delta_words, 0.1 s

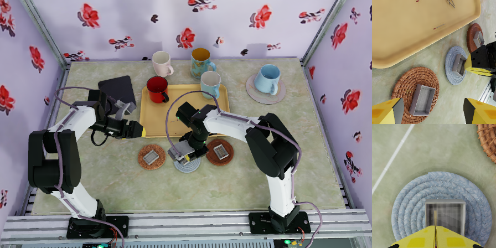R 12 920 397, -27 94 -19, -60 0 80, 1. L -172 853 457, 75 66 7, 65 -70 -31, 56. Camera 955, 0 86 51, 100 0 0

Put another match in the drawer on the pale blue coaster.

R right 1 down 4 away 3 cw 1 open 13 L right 23 down 7 away 30 tipaway 5 cw 4 tipleft 7 close 1
